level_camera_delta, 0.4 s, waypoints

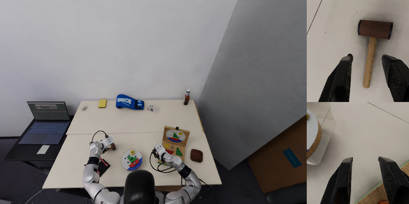R 14 919 388, -53 60 60, 75 1 66, 32. L -351 954 435, 10 90 43, 58 30 -76, 35. Camera 1023, 0 73 69, 100 0 0

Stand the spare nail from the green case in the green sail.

R626521544501503501499 L500500500500500500501
